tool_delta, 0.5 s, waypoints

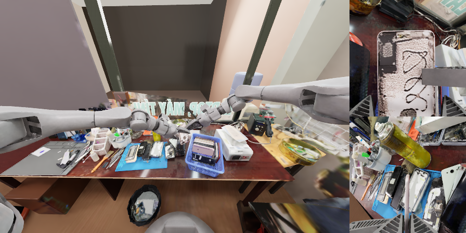R 77 424 541, -77 63 10, 63 71 32, 7. L 53 450 507, 64 65 41, 74 -66 -12, 86. Base. Camera 667, 0 51 86, 100 1 0

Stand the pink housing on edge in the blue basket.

R500501500500500500493 L495502443500499500501
